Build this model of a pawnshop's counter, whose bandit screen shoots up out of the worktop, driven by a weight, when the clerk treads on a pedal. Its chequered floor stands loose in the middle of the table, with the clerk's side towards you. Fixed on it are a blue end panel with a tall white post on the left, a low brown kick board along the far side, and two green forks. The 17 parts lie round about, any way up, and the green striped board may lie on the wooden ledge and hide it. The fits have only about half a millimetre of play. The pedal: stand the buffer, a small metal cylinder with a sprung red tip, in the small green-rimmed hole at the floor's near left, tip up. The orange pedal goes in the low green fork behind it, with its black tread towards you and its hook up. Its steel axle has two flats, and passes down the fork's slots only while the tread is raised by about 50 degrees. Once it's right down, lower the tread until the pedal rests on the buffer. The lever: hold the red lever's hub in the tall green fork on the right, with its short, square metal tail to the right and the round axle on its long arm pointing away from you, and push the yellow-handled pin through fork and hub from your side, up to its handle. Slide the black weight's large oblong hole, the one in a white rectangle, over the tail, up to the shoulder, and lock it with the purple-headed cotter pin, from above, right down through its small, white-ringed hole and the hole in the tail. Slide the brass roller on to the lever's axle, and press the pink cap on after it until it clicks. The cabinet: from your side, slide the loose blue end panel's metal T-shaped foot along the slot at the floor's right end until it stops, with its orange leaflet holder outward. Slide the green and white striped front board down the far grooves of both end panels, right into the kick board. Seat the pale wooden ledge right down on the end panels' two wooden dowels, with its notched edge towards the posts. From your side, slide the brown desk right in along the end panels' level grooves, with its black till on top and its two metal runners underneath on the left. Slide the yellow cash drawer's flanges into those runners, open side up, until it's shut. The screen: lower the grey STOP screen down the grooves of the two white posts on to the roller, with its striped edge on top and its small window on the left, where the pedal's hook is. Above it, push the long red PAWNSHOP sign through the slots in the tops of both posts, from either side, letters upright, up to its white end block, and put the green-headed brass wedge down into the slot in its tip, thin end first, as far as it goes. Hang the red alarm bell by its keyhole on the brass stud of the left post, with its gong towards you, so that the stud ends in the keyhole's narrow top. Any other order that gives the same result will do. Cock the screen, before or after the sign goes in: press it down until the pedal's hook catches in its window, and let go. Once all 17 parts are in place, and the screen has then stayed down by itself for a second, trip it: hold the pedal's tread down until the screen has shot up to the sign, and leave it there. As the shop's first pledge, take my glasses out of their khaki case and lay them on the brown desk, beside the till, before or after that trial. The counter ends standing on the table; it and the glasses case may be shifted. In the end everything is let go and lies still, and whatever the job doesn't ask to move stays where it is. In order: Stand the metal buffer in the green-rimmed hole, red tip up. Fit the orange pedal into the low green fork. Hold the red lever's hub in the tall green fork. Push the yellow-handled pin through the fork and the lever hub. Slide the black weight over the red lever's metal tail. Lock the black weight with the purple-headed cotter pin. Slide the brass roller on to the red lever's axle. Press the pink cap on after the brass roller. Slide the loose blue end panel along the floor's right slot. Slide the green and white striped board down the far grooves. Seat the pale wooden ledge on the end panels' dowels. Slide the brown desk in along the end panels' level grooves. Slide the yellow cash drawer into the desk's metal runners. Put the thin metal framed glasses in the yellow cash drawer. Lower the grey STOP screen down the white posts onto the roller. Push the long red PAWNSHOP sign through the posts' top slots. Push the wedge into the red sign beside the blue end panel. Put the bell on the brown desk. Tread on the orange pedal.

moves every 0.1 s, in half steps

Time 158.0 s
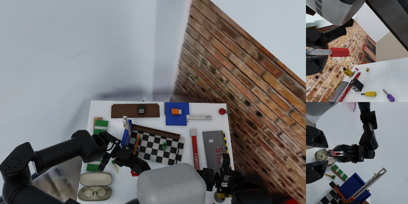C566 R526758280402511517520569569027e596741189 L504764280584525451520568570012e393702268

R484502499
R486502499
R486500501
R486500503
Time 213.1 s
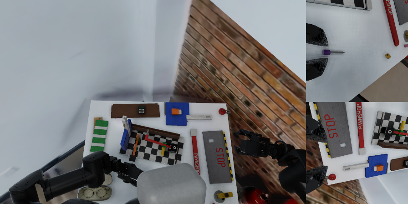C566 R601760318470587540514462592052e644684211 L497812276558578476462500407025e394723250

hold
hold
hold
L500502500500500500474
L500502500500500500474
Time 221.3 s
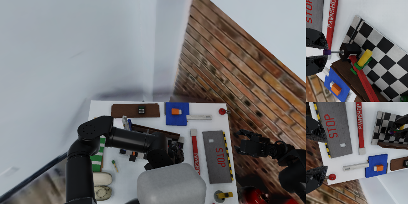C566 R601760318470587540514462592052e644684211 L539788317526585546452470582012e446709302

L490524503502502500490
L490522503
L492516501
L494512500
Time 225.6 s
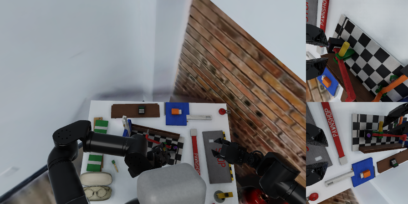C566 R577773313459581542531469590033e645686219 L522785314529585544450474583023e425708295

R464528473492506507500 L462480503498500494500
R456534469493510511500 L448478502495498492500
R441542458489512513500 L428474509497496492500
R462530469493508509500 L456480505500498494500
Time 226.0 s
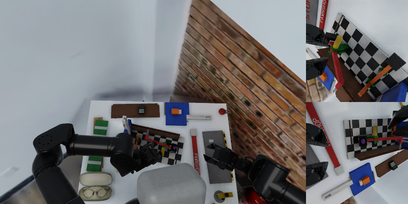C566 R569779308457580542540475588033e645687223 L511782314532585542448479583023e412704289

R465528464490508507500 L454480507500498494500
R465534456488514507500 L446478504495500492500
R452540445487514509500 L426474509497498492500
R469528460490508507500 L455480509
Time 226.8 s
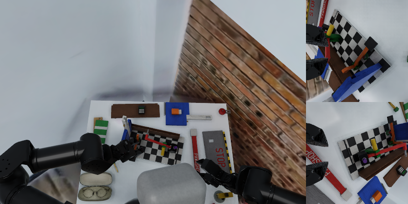C566 R556790292458582539558491581033e646689232 L489776316540584537446489583023e391695267

R482522451488510501500 L454482507500500496500
R482522443486516501500 L446478504498502494500
R474528426480518503500 L427474511498498494500
R483518453486510503500 L456482507
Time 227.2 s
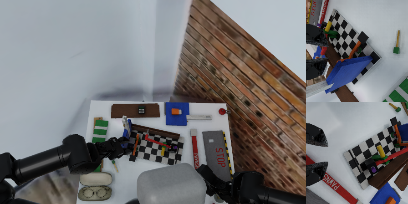C566 R553794282461585536567499574033e645691236 L478773316542584535446493584023e385690255

R490516451486510499500 L456482507500500496500
R492514442486514497500 L448478504498504494500
R486518425482516497500 L427474511500500494500
R490512449486510499500 L455482511
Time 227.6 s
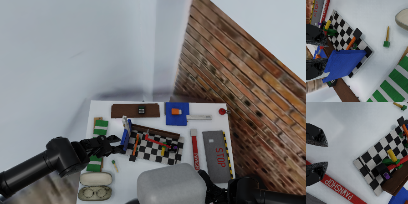C566 R551797272466589531574505567033e645693240 L467770317546583532447497585023e382687244

R494510448486508499500e498512502 L453484510498498496500
R498508442484514495500e498516502 L446478506496502494500
R495510426480516495500 L425476516498498494500
R492504452486508499500 L455482511
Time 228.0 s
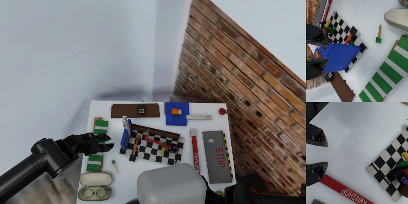C566 R551799261471592524580510559033e644696241 L456767317549582529447502585023e380685235

R495508460488506497500 L453484510500500498500
R497514460488510495500 L446478506496504494500
R494518448486512497500 L427476513496500494500
R499514462490506499500 L453484513e501482484
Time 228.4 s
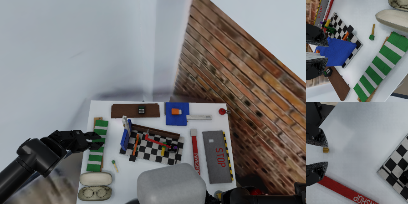C566 R550801254474595519584512553033e643699244 L445764318552582526448506585023e380683230

R498512474492502499500 L457484509498498498500e501482490
R499514484496504498500 L456484503496502496500
R497514486496504498500 L449484510498500496500
R499512484 L460488507
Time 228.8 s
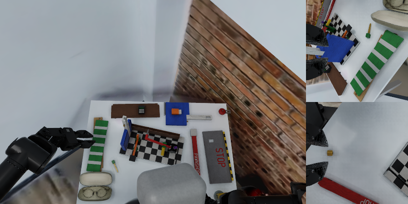C566 R550803251475595517585513551033e642701246 L436762319554581523449511585023e380681228

R499508490 L474490506500500498500
R502506494 L480490505498502498500
R502502496 L482492505
L486492507
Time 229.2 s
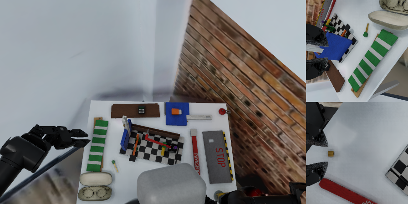C566 R549804250475596517585513551033e642701246 L431761319555581521449513585023e380681228

L490492505500500498500
L490492505
L490494505
L490494505500502498500
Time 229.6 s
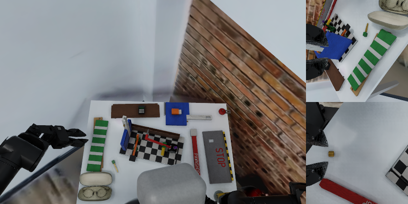C566 R550804250475596516585513551033e642701246 L429760319556581520449514585023e380681227

L490494505
L496494504
L504494504
L504496504
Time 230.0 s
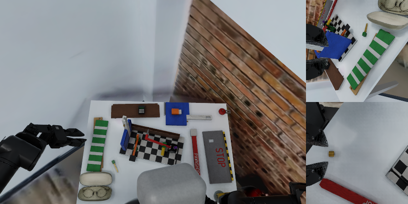C566 R550804250476596516585513551033e642702247 L427760319556580520449515585023e380681227

L504496504
L504496504
L506496502
L506496502
L506496504
L504496504
L504496502
L504498502
L506498504
L504498502
R496514502498502498500 L504498502
R494526502 L504498502
R496522502 L504498502
R496518502 L504498502
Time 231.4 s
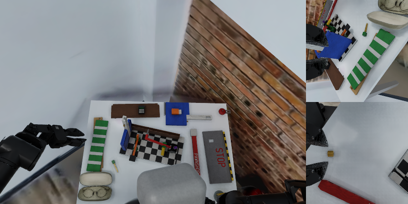C566 R549807250477596516586513550033e640704250 L427760319556580520449514585023e380681228

R494520504 L504498502
R494520504 L504498502
R494516504500502500500 L504498502
R494514504
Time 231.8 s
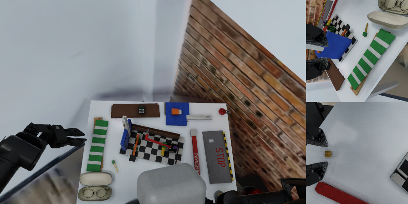C566 R548811250477596516586513549033e639707252 L428760320556580520449514585023e380681228

R498508502
R498508502
R494510504
R494514504
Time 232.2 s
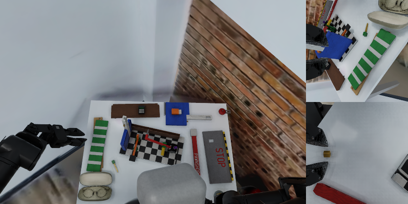C566 R548812251477596516586513549033e638708253 L428760320556580520449514585023e380681228

R496508504
R498504502
R498500504
R498500502
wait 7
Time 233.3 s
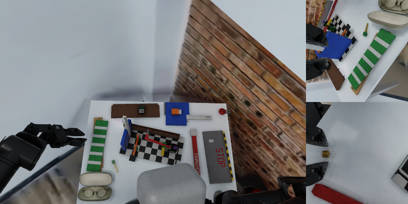C566 R547813251477596516586513549033e637709253 L428760320556580520449514585023e380681228

R498500502500500500467
R500500502500500500467
R500500502500500500476
R500500500500500500485
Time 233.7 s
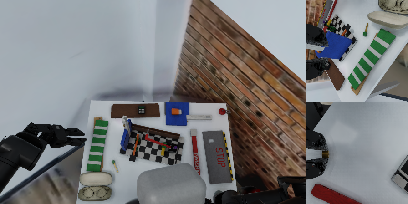C566 R547813251477596516586513549016e637709253 L428760320556580520449514585023e380681228

R502500500500500500485
R502500500500500500485
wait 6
R500490500
R500480500
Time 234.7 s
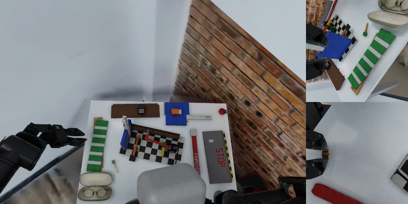C566 R547812251477596516586513549016e638708253 L428760320556580520449514585023e380681228

R495464510500502502490
R489454521500506502490
R477444546500510504490
R468442562501512508490
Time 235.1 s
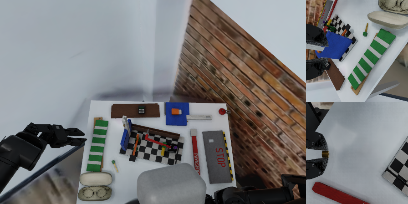C566 R545803256475596515588516545016e639705254 L428760320556580520449514585023e380681228

R465450575503514508490
R467462573502514506490
R467466569503512508490
R479478548502508506490e495502510
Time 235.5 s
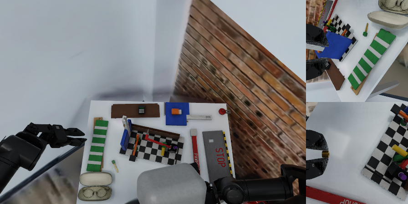C566 R539796268472594518591520537016e637703259 L428760320556580520449514585023e380681228

R479480546502510504490
R474478552498512504490
R465472567500514506490
R479482548502508504490
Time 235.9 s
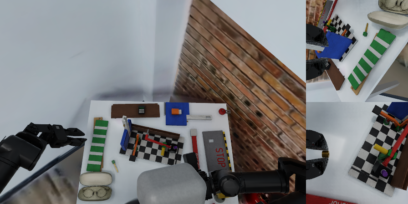C566 R534792277471594519593523529016e635703263 L428760320556580520449514585023e380681228

R479484544500508504490
R474482554498512506490
R465476573503514508490
R479486544500508504490
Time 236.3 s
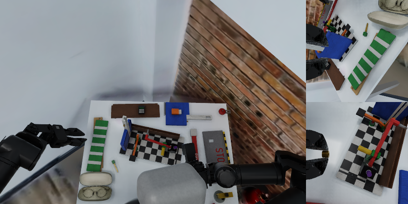C566 R529788288469593521594526522016e632703268 L428760320556580520449514585023e380681228

R477486544500508504490e485512517
R470486554498512506490e482514521
R465482569500514506490
R479488542500508504490
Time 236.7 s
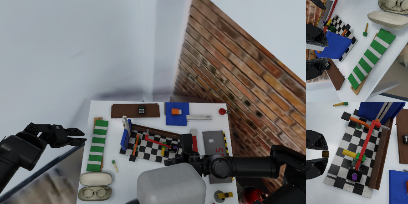C566 R524786298468592523594529515016e628705273 L428760320556580520449514585023e380681228

R479490544500508504490
R472492554498512506490
R463486573500514506490
R477492544500510504490
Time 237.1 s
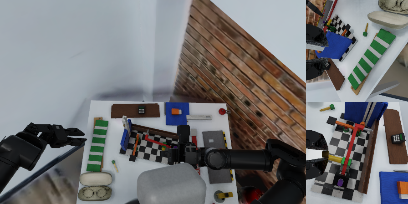C566 R519784308467591525594533507016e624706278 L428760320556580520449514585023e380681228

R477494546500510504490e481514513
R472496554498512506490
R465494569498514506490
R477496542498508504490
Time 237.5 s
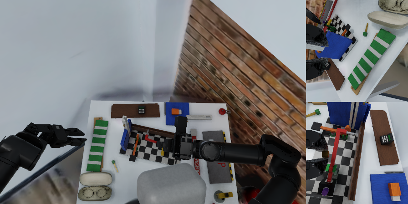C566 R514784318466590527593536500016e619708282 L428760320556580520449514585023e380681228

R477498544500508504490
R472500554498512506490
R465500569499516508490
R477500544500510504490e477518510
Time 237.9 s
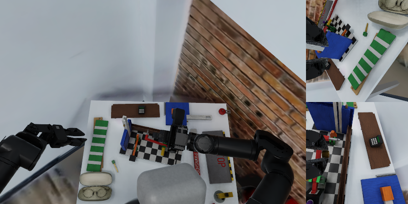C566 R509784329465589530592539492016e614710286 L428760320556580520449514585023e380681228

R479502536500508504490e477520508
R475506538498510504490
R475504544498510504490
R479502536498508504490
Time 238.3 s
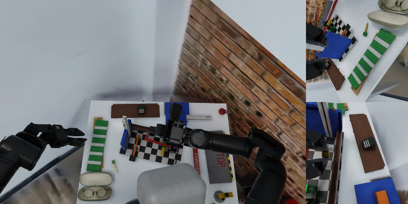C566 R505785337464588531590541487016e609712288 L428760320556580520449514585023e380681228

R486502523498506504490
R485502517498504504490
R485504513498504502490
R485502513500506502490
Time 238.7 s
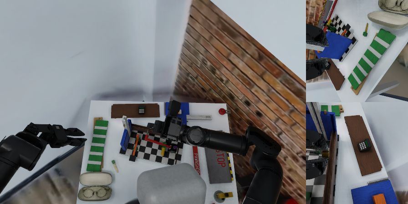C566 R502785340464587532589543484016e606713289 L428760320556580520449514585023e380681228

R487502509
R489502509498504502490
R492500507
R492500499
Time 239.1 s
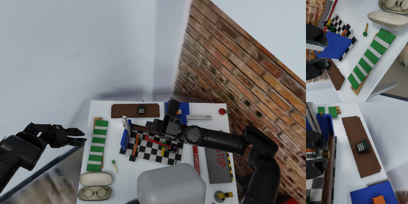C566 R501785342464587533588544482016e604714290 L428760320556580520449514585023e380681228

R491500491
R491500489
R493500492
R498502496
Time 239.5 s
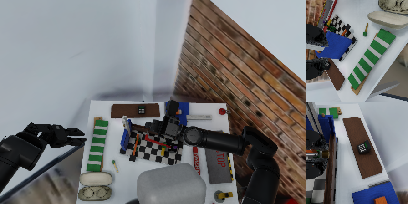C566 R500785341463587533588544481016e604714290 L428760320556580520449514585023e380681228

Re500510494
hold
hold
hold
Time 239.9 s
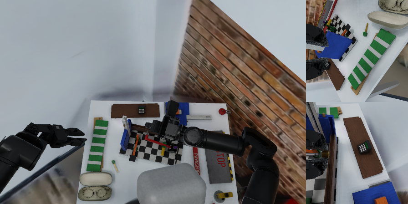C566 R500785341463587532588544482016e604715289 L428760320556580520449514585023e380681228

hold
R498500494498500500490
R497502488496500502490
R495502488
R497500490
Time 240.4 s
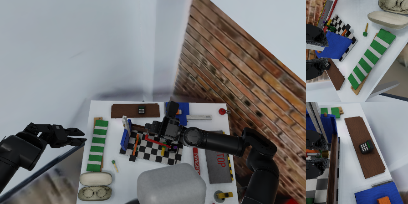C566 R499786339463587531588544481016e604716289 L428760320556580520449514585023e380681228

R499500492
R499500492
R499500492
R499500490
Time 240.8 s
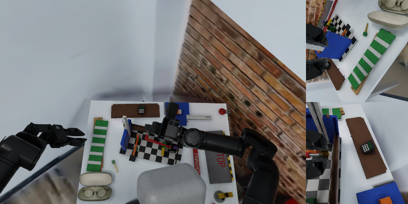C566 R499785338463587531588544481016e604716289 L428760320556580520449514585023e380681228

R500502494
R500502496
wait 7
R499500492
R497500486
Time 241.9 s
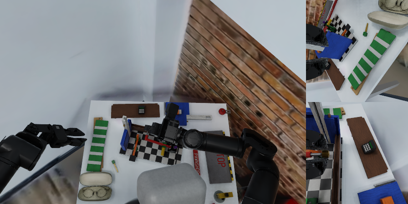C566 R499785337463587531587544480016e605717288 L428760320556580520449514585023e380681228

R497502482
R497502482
R494502478500498500490
R497502482
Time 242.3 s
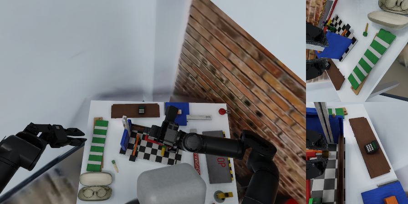C566 R498785334463587532587544481016e605718288 L428760320556580520449514585023e380681228

R497500484
R497500486502498500490
R497500488
R499500490
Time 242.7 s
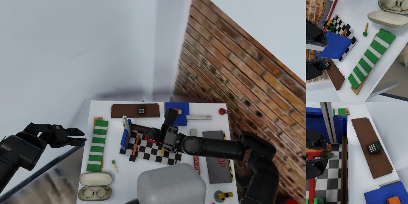C566 R497786331463587532588544482016e605718287 L428760320556580520449514585023e380681228

R500500494
hold
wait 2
R500500500500500500514
R500500500500500500513
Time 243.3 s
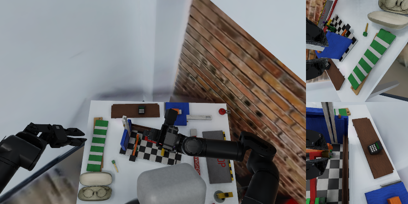C566 R497786331462587532588545482020e605718287 L428760320556580520449514585023e380681228

R500500500500500500512
R500500502500500500505
hold
hold
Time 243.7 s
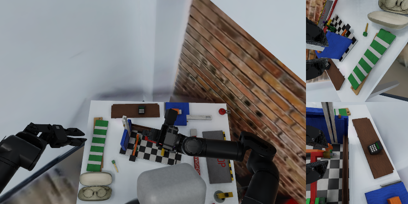C566 R497786331462587532588544482028e605718287 L428760320556580520449514585023e380681228

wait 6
R506488496
R509476491
R527464484502500498500
R540458477504500496500
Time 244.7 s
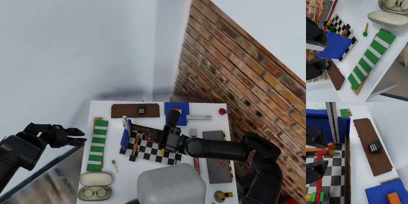C566 R501781328464587532588543482028e609716286 L428760320556580520449514585023e380681228

R552464470508500495500
R558472468512498495500
R554484468510498493500
R553496462507498491500
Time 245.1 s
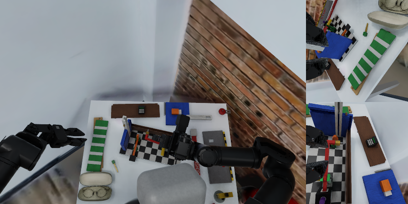C566 R511776323466586537590541486028e617713281 L428760320556580520449514585023e380681228

R557500458509498491500e546502450
R563506451509498491500e550502442
R558510448510498493500
R556514446509498491500
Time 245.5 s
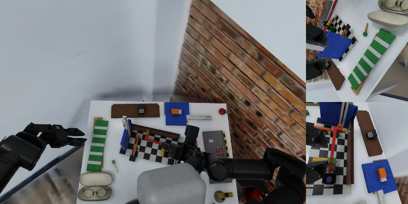C566 R524776314471584545593537491028e627713270 L428760320556580520449514585023e380681228

R556518442507498491500
R535512459
R535514459504498496500
R543512455510498493500
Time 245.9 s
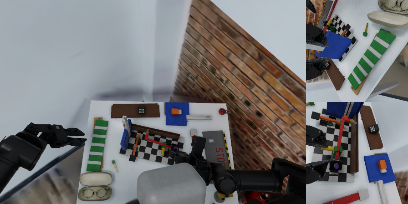C566 R532778307474583550594533494028e633711261 L428760320556580520449514585023e380681228

R554520440507498491500
R533514455
R533516457502500496500
R539514453508498493500
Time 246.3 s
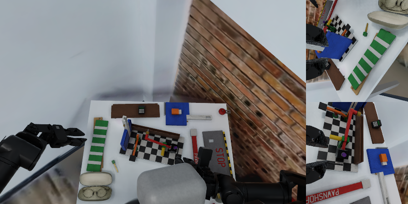C566 R540780299477581554596529497028e638708252 L428760320556580520449514585023e380681228

R551524436507500491500
R533516455
R531520452500500494500
R537516451508498493500
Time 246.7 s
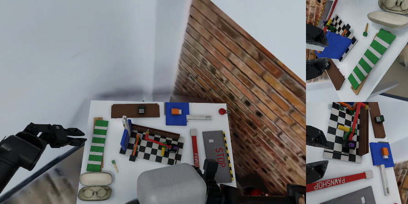C566 R547783291480578559597525499028e641705243 L428760320556580520449514585023e380681228

R547526434506498494500
R533522453
R533520455502500494500
R539516453510498493500
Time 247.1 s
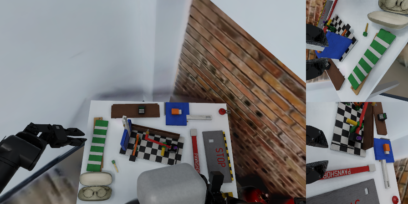C566 R554786282482576563598522502028e643702235 L428760320556580520449514585023e380681228

R549530432507498489500
R533522451502500494500
R531522452502500494500
R537518451508500493500
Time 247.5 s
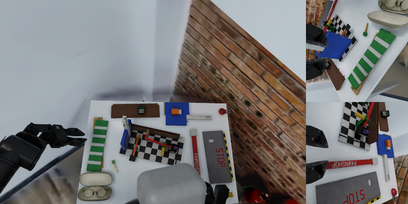C566 R561789273485573567598517503028e644700231 L428760320556580520449514585023e380681228

R547532432505498492500
R529520454504498496500
R527522454504498494500
R530522450508500493500
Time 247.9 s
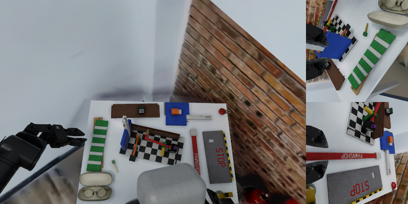C566 R568793264488570571599513505028e643702229 L428760320556580520449514585023e380681228

R539532433507498491500
R523522452504498494500
R521522454504498494500e493518482
R526522450508498495500e490528477
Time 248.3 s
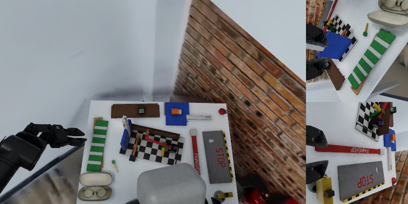C566 R574798255490566574599508506028e642707227 L428760320556580520449514585024e380681228

R534530439508498493500
R523522456506498494500
R516520469504498496500
R516518475504500498500
